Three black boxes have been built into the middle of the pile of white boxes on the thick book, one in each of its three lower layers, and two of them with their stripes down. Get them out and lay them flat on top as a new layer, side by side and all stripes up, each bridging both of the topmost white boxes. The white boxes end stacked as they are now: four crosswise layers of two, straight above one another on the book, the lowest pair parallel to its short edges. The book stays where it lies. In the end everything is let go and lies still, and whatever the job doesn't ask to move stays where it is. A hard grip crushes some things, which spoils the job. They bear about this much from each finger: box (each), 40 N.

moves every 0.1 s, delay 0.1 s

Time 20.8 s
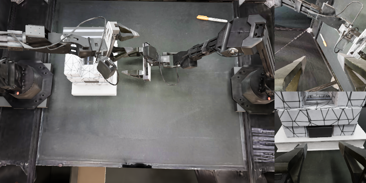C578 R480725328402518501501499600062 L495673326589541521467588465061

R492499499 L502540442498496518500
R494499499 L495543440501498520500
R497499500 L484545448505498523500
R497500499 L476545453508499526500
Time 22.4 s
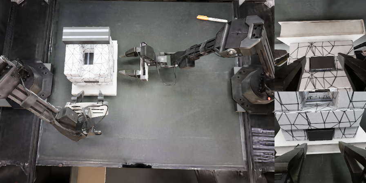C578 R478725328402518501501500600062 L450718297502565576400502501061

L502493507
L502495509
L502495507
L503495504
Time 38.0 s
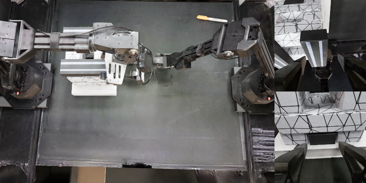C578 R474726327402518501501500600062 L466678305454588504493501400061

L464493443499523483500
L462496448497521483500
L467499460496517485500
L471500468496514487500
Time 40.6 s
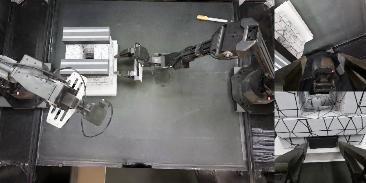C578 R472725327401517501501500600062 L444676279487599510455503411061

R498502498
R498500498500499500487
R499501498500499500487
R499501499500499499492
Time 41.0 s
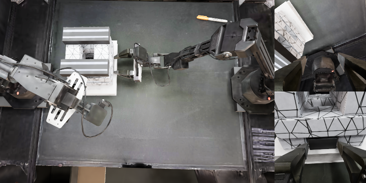C578 R471725327401517501501500600056 L444676279487599510455503411061

R500502499500500499494
R500500499500500500494
R500501499500500500494
R502499501500500500504
R503498503
R504498504500501500500
R507498504
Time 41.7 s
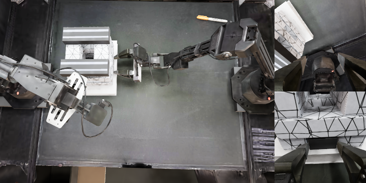C578 R471725327402517500500500600055 L444676279487599510455503411061

R509498505
R511497505
R512497505
R513497505
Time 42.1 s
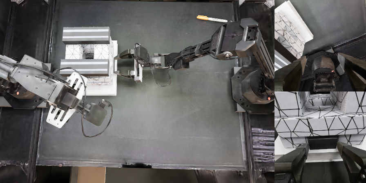C578 R472725327401517500500500600055 L444676279487599510455503411061

R513497505
R512497505
R513498505
R511498504
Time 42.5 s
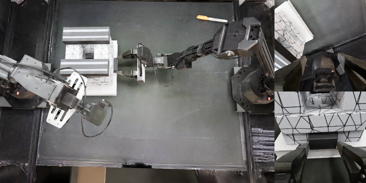C578 R475725327401517500500501600055 L444676279487599510455503411061

R508497505501501500514
R507497506501501499508
R504498504501501500505
R501498502
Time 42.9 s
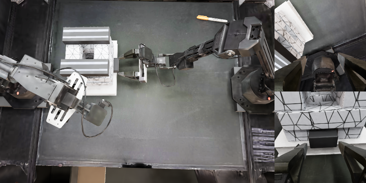C578 R476726326402518500500501600061 L444676279487599510455503411061

R499498501501500501500
R497499501
R494498500
R493499501
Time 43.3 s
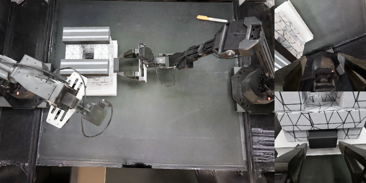C578 R476725327402518500500500600062 L444676279487599510455503411061

R493501500
R493501501
R493500501
R496500501
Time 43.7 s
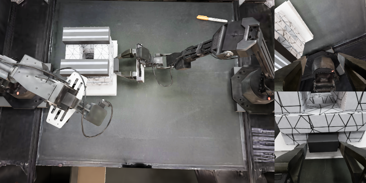C578 R473726327402518500499500600062 L444676279487599510455503411061

R498499501
hold
hold
R500500501500501500482
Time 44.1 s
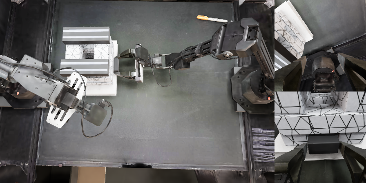C578 R473726326402518500499499600062 L444676279487599510455503411061

R500500501500501500482
R500500501500500500490
R500500501500500500489
R500500500500500500489
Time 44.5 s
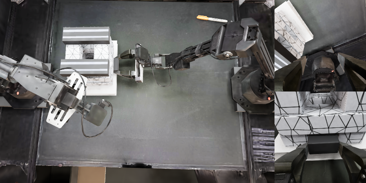C578 R473726327402518500500500600055 L444676279487599510455503411061

R502497503
R504497506500501500490
R509497506
R513496505
R520496505
R525496505
R530496504
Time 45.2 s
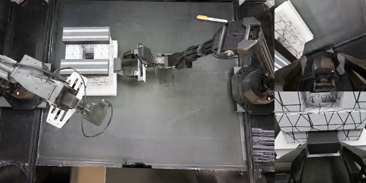C578 R476726327402517500500500600055 L444676279487599510455503411061

R534498505
R535497505
R536498504
R536497504
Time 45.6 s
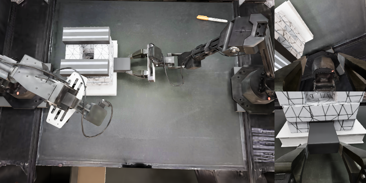C578 R486726327401517500500500600055 L444676279487599510455503411061

R536498503
R536498503
R536497502
R536498502
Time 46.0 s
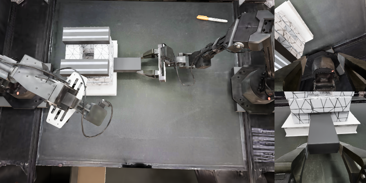C578 R497726327402517500500500600055 L444676279487599510455503411061

R535498502
R536498502
R536497501
R536496501502501500490
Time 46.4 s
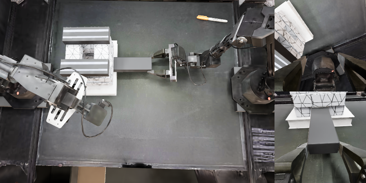C578 R508726327402517500500500600055 L444676279487599510455503411061

R535495501503501500490
R530485502513501500490
R526476502523501501490
R523468502532501502490
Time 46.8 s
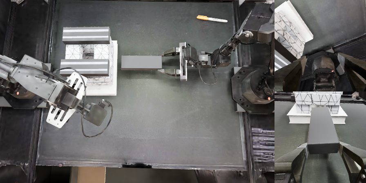C578 R518723328401516503501489599055 L444676279487599510455503411061

R522465502536501503490
R518463503538502503490
R514465503538502503490
R509465502539503504490
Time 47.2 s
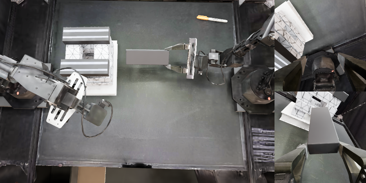C578 R523709330401509511504444583055 L444676279487599510455503411061

R505466501539503504490
R500467500538503505490
R496466501538503505490
R490466500538504505490
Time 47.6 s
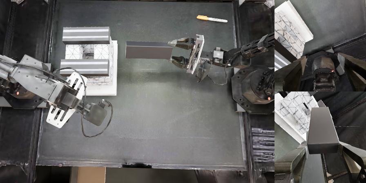C578 R523696331401497516509411544055 L444676279487599510455503411061

R484464501539504506490
R477465499539504505490
R473466499539505505490
R468468497539505504490
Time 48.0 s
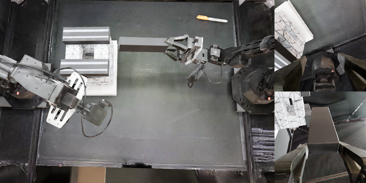C578 R516683331403484516515401494055 L444676279487599510455503411061

R464470496539505503490
R460475495539505502490
R457480495539505500490
R455485493539505499490
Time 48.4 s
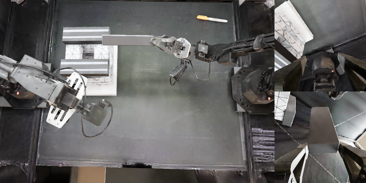C578 R504671330404474511516418444055 L444676279487599510455503411061

R454488492539506498490
R454494491539505496490
R455498492539505495490
R460504495535505495490
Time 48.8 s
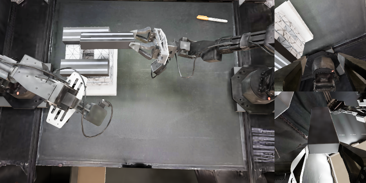C578 R488667328403475505507455411055 L444676279487599510455503411061

R464508496532504494490
R472511497526503495490
R479511498521502495490
R487513499513502497490
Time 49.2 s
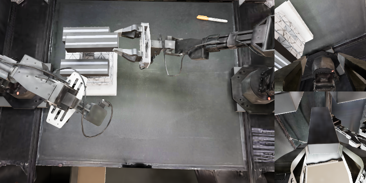C578 R476669327402481501501491400055 L444676279487599510455503411061

R492512498507501499490
R496511499503500500490
R498509500
R499505500
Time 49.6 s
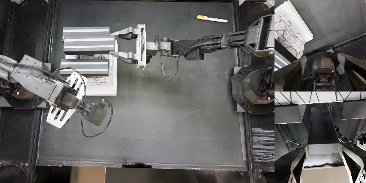C578 R474674326401484501499498400055 L444676279487599510455503411061

hold
hold
hold
hold
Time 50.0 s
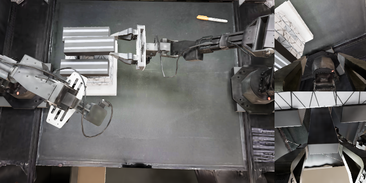C578 R474675326401484501500499400055 L444676279487599510455503411061

hold
hold
hold
hold
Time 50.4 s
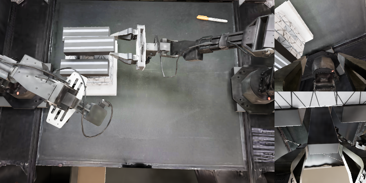C578 R474675326401483501500499400055 L444676279487599510455503411061

hold
R499506501501501500490
R499513502
R499510501
R500505500
hold
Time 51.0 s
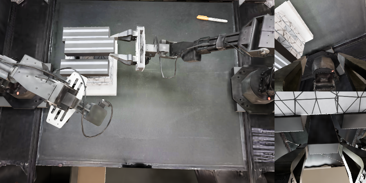C578 R473678327401483501499501400055 L444676279487599510455503411061

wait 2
R500505500
R500510499
R500513500
R500515499
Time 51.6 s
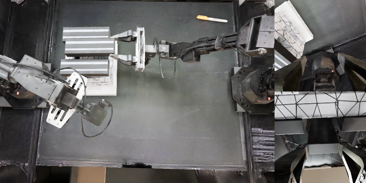C578 R473680327402483501499501400055 L444676279487599510455503411061

R500516499
R501514499
R501513499
R501512499
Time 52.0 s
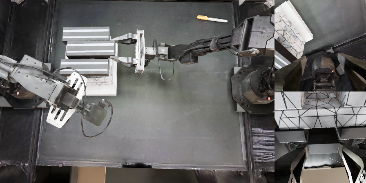C578 R473685327402483501499501400055 L444676279487599510455503411061

R501508499
R501504499
R501502499499501499514
R501501499499501499508
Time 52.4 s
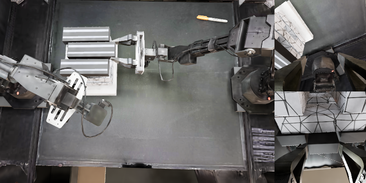C578 R473687327402483502498500400055 L444676279487599510455503411061

R501503497500500499506
R501501498
R501502500
hold
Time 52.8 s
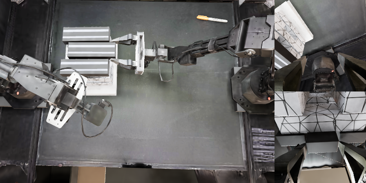C578 R473687327402483502498500400062 L444676279487599510455503411061

R501496503
R502493506500501501500
R510490507
R518489506
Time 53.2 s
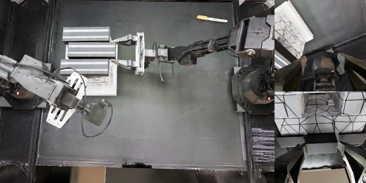C578 R473688326401484501498501400062 L444676279487599510455503411061

R519490506
R518490506
R512492505
R506492506
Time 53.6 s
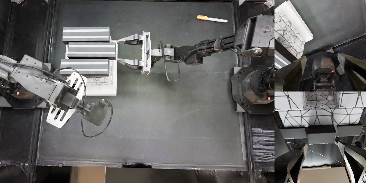C578 R479687326401483502498500400062 L444676279487599510455503411061

R502497502500501501466
R500503498500500500466
R499498499500500501480
R497495500500500502500
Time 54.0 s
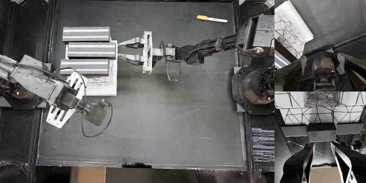C578 R480686327401483502498501400030 L444676279487599510455503411061

R492497500
R486496500
R482497500
R481499500
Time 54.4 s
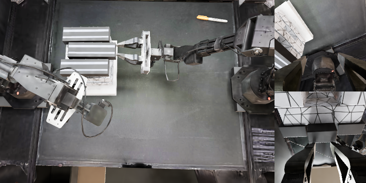C578 R477685327402482502498501400029 L444676279487599510455503411061

R483500501
R485499501
R489499501
R493498500
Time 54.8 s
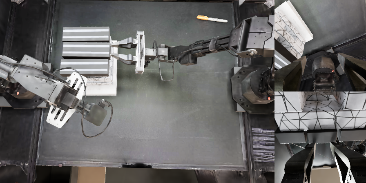C578 R473686327402482502498501400029 L444676279487599510455503411061

R497501501
R500505500499500499500
R500504501
R500504501
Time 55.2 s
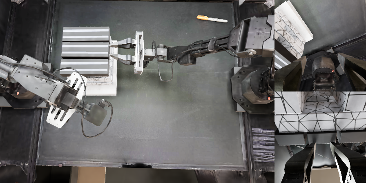C578 R472686327402483502498501400029 L444676279487599510455503411061

R500503501
R500503501
R500503501
R499502500
R499502501
R500502500
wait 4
R511499500500499500534
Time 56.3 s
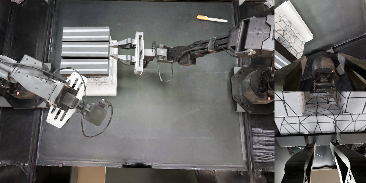C578 R472687327401483502498500400029 L444676279487599510455503411061

R522499500500499500534
R531488502500500501520
R536476505
R528473505
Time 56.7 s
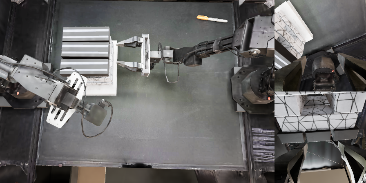C578 R479688325401485501499499400061 L444676279487599510455503411061

R519475505
R510484504
R506490504
R503494504
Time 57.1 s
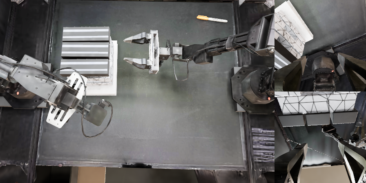C578 R485682325401484501499500400061 L444676279487599510455503411061

R502494503
R502494505
R502494503
R502496504
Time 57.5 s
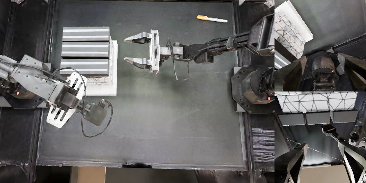C578 R485681325401484501499500400061 L444676279487599510455503411061

R501497502
R500498501
hold
hold
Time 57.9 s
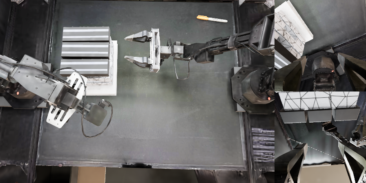C578 R486681326401483502498500400061 L444676279487599510455503411061

hold
hold
hold
hold
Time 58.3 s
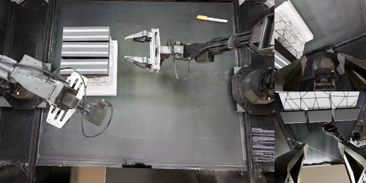C578 R486681326401483502498500400061 L444676279487599510455503411061

hold
hold
hold
hold
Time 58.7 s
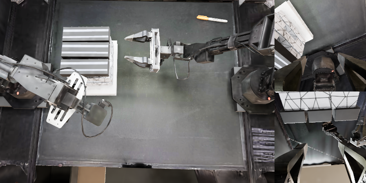C578 R486681326401483502498500400061 L444676279487599510455503411061

hold
hold
hold
hold
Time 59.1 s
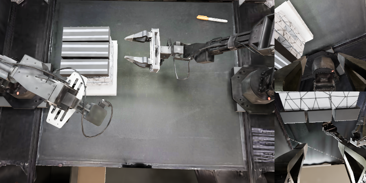C578 R486681326401483502498500400061 L444676279487599510455503411061

done
